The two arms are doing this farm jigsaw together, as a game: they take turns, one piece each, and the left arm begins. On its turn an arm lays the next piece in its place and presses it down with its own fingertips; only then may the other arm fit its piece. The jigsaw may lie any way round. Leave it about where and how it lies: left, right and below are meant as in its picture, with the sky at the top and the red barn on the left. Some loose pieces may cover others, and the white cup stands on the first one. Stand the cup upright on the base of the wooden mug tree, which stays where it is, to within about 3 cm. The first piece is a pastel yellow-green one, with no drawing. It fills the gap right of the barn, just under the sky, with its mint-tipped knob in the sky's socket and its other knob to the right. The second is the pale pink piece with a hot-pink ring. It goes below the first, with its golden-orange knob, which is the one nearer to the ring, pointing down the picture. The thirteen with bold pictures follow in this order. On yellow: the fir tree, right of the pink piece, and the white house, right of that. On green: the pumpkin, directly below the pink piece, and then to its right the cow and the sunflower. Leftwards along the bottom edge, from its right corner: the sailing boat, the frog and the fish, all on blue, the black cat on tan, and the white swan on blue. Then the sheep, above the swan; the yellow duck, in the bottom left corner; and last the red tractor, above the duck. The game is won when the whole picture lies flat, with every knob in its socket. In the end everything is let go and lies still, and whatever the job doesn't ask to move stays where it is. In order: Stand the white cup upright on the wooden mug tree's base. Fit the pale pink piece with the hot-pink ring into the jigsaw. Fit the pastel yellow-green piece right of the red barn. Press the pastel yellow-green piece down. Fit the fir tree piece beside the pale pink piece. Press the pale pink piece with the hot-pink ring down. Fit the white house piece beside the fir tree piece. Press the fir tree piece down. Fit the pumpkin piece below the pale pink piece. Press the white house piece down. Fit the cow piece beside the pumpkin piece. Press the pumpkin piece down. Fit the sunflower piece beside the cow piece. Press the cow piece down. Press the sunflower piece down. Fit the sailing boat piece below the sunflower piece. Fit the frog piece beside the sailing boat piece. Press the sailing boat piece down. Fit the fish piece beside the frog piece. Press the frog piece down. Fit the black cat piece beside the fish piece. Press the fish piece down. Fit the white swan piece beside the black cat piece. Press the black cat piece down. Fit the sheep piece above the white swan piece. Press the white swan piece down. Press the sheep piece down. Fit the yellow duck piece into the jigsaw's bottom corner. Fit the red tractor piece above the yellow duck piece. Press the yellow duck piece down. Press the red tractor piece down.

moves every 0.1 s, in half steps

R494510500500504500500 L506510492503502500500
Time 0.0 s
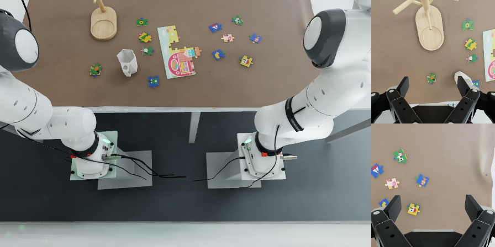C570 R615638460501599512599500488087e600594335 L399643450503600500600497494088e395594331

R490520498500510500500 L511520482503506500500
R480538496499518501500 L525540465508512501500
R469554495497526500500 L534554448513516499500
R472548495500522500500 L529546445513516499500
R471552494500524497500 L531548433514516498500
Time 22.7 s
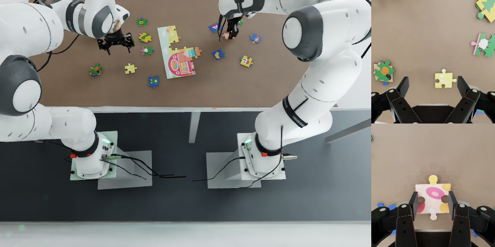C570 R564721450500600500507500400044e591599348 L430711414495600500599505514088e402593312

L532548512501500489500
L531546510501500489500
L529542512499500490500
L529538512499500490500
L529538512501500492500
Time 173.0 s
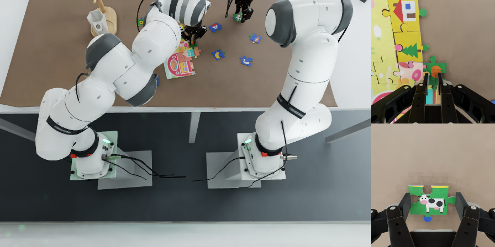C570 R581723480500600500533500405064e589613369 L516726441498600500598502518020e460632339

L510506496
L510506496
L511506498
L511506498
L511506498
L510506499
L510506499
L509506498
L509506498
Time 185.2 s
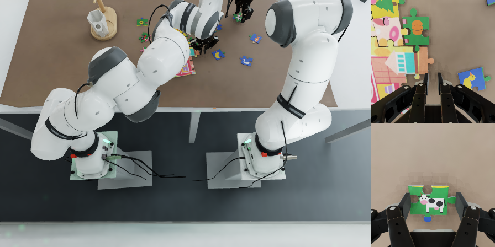C570 R580723480500600500533500405064e589613369 L529724425498600502598501517020e463632327

L493470458495496497500
L489470464495496497500
L489470470495496497500
L487470474495494497500
L486468475495494497500
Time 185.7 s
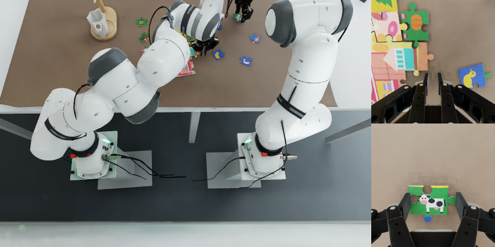C570 R580723480500600500533500405064e589613369 L529724423498600502598501518020e462631326

L487468474495496497500
L487468474495496497500
L490468477495496497500
L494470481496498496500
L501474489
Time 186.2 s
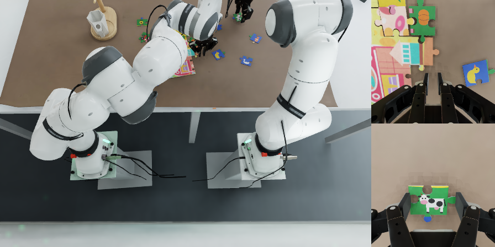C570 R580723480500600500533500405064e589613369 L527722421498600500598502520020e461628325

L503482495
L504492499
L505500503
L504506504
L505506506
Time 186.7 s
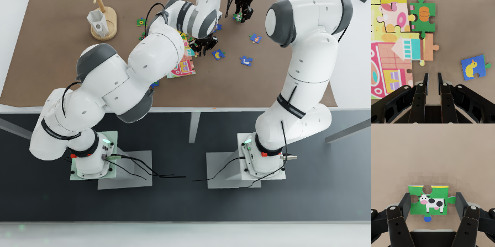C570 R580723480500600500533500405064e589613369 L527719419500600499598500519020e459625325

L502506509
L501504510
L499504508
L499502508
L502502506
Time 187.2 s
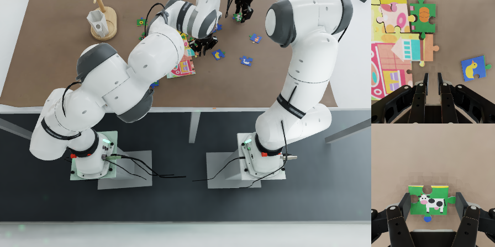C570 R580723480500600500533500405064e589613369 L527720420500600499598500520020e459625325

L502502506
L504502504
L504502504
L499504517
L494506529
L481508554
L473510572
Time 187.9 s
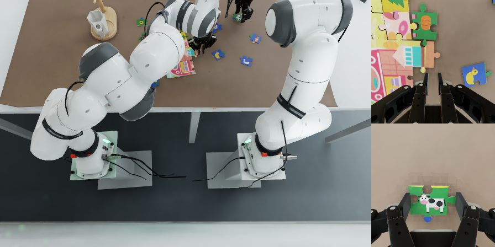C570 R580723480500600500533500405064e589613369 L525721424500600501598500521020e460627327

L469512583
L472512580
L482510561
L489508547496504498500
L495506534496504498500
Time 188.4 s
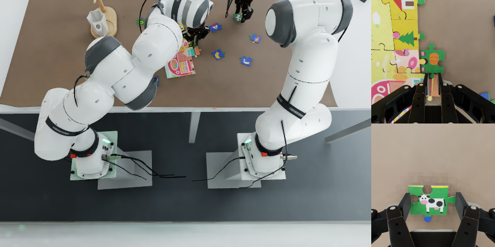C570 R580723480500600500533500405064e589613369 L519723439499600502598501521020e460631336

L498504525495504497500
L503500513495504497500
L505502509495504497500
L505504506493504495500
L507504505493504495500
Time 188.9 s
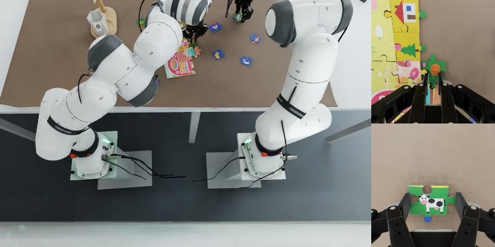C570 R580723480500600500533500405064e589613369 L517724443498600503598502521020e461633339

L508504501493504495500
L510504496493504495500
L512504492493504495500
L510504491493502495500
L510504491493502495500
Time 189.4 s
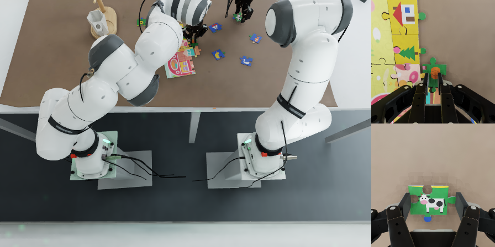C570 R580723480500600500533500405064e589613369 L517726444497600502598502520020e461634340

L509502492495502494500
L510502494495502494500
L510502494495502494500
L510504494495502494500
L510506494495502494500
L509506492495502494500
L509506492495504494500
L509506492495504494500
L509506492495502494500
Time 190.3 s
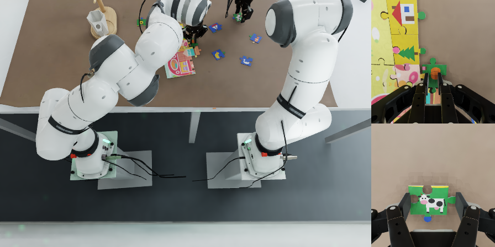C570 R580723480500600500533500405064e589613369 L517727444498600502598502520020e461635340

L509506492495502494500
L506506492496502496500
L503506492
L502504493
L499504493
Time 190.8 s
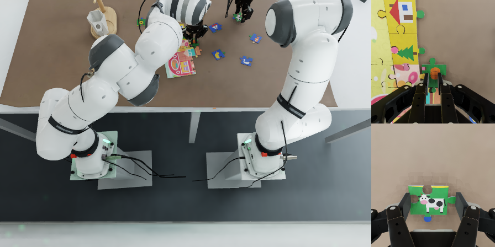C570 R580723480500600500533500405064e589613369 L518727444501600500598499519020e461635340

L498504494
L498504494
L498504494
L498504494
L498504494
L498504494
L498504494
L498504494
L496504496
L493504495
L493504495
L490504495
L488504495
L486504496
L486504496
L486504496
L486504496
L486504496
L486504496
L486504496
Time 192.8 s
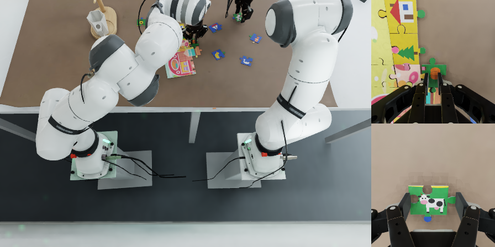C570 R580723480500600500533500405064e589613369 L518727443501600500598499519020e461635340

L487504498
L490504498
L490504498
L490504498
L490504498
L490504498
L490504498
L492504499
L492504499
L492504499
L492504499
L492504499
L490504498
L490504498
L490506498
L490506498
L490506498
L490506498
L490506498
L490506498
L490506498
L492504499
L492502499
L492502499
L492502499
L492502499
L493502501
L493502501
L493502501
L493502501
L493502501
L493502501
L494504500
L497506500
L496510498
L495512497
L493514495
L492516494
L492516494
L492516494
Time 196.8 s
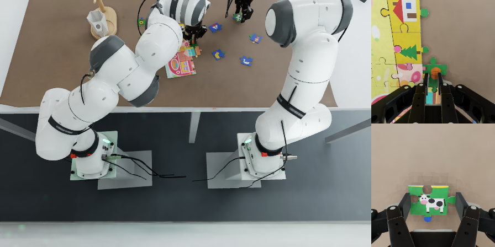C570 R580723480500600500533500405064e589613369 L517727443500600500598500519020e461634339

L492516494
L493516495
L493516495
L493516495
L493516495
L493516495
L493516495
L493516495
L493516495
L493516495
L493516495
R497494500500496500490 L496502498
R494488500500490500490 L499488501
R487486498500480497490 L501474501
R479486494500472497490 L503460503
R472488490502460496490 L488454513
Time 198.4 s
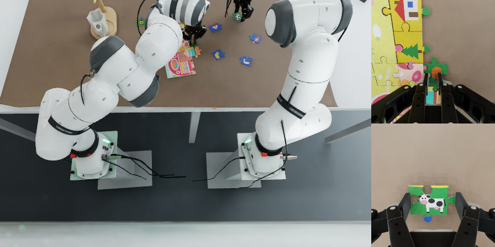C570 R579722480500600500542500409064e588613369 L516727442499600499598501519020e461634339

R467490487502452493490 L474448525500502500500
R467490484502452493490 L452448542501504499516
R467488484503454495490 L436452554501506499516
R474488483503460495490 L434458553503506497516
R477486483504462496490 L430462551502506496500
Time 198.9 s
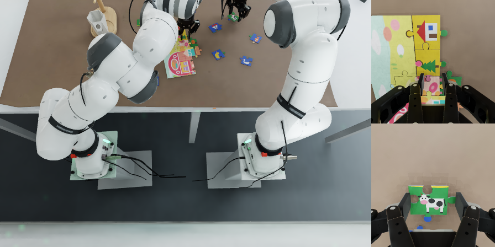C570 R573722479502600500565499424064e587613368 L506724449498600499599502517036e460634342

R478488482504464496490 L429462549502506496500
R477488480504464496490 L427460551500506494500
R483490481504472496490 L448460538500504494500
R483490481506472498490 L448460541502504493516
R483492478507470496490 L444460542502506493516
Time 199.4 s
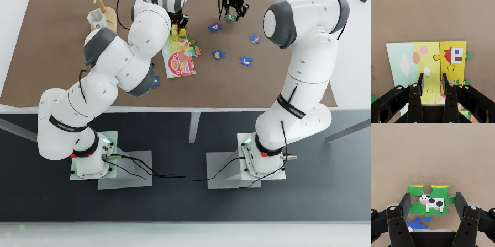C570 R570721479503600501578499438064e587613368 L493724457497600499599503514043e458633347

R482492476507466496490 L435460547502508493515
R483492475506474498490 L449460539503506495500
R483490475506472498490 L445460543503506495516
R483490475506470498490 L443460545503506495516
R480490475507466496490 L433460551503506495515
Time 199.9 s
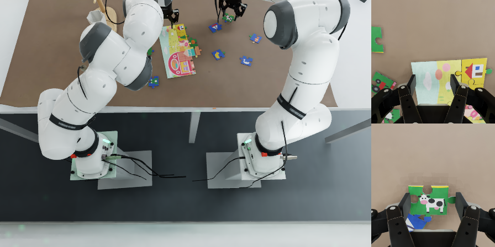C570 R566721478503600504588499453064e586612367 L480724465497600498599503510067e455633351

R484490476506472498490 L446462542503504495500
R483490475506470498490 L443460545503504495500
R483490475506468498490 L443460547503506495500
R480492475507464496490 L439460551503508495500
R476492473509458498490 L431460558503508495500
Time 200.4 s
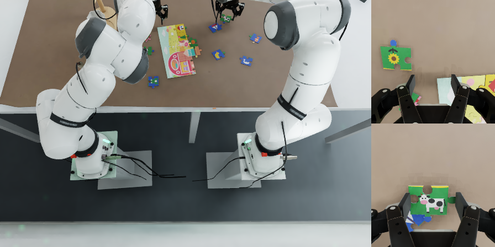C570 R563721477503600505595499469064e586611366 L468724471497600498600503508068e452633356

R472492471509454498490 L430460562503508495500e462492542
R479490473507464499490 L451460554503506495500e468494533
R478490472507460499490 L461462550503504495500
R478490472507454499490 L469464549503504495500
R474490470509448498490 L476468545503504495500
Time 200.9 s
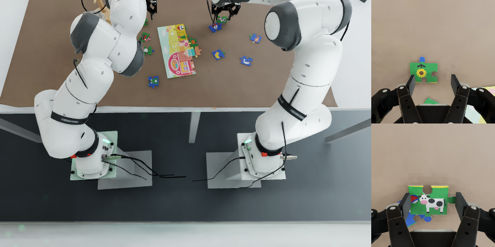C570 R557721476501600509600499498064e586610364 L454723478498600498600502504068e448633362

R471492470509446498490 L479470543504504496500
R469492468510444499490 L492474536504504496500
R469490468508444501490 L502476530
R472490469508444501490 L511476525
R472490469508444501490 L514476525
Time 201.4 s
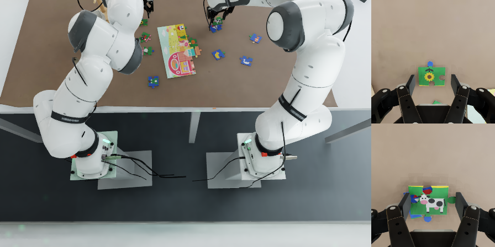C570 R550721474497599512595499532064e586608363 L451722480498600498600502503068e446633364

R471490470508444501490 L511474525
R469492468508444501490 L511474525
R469492468510444502490 L509478522
R469492468508446503490 L505484514
R468492467507446505490 L502492506
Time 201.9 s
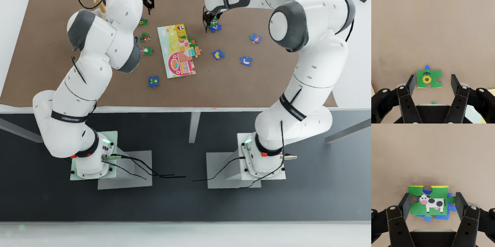C570 R543721472492599513577498564064e587608362 L452719483500600500600500502068e445633365

R467490465507446505490
R465490467505446506490
R464492465505446506490 L502500496
R464492468505446506490
R464494468505446509490
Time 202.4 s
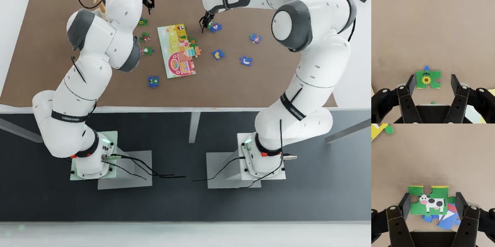C570 R537720470486598511550497587064e589608362 L452719484500600500600500502068e445633365

R462496469505446509490
R462498469505446509490
R462502472504446507490
R459504472502446509490
R458506473499448508490
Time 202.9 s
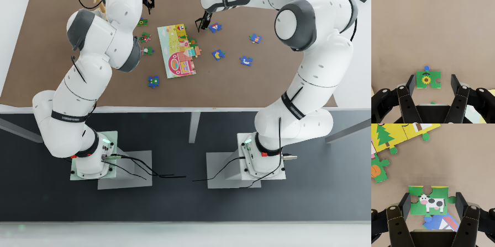C570 R530719467480598508517495599064e590608363 L452719484500600500600500503068e445633365

R460506476499452508490
R469504482498464507490
R471502488498470507490 L497498497
R471502488498472507490 L496498498
R474502488498474507490 L496498498
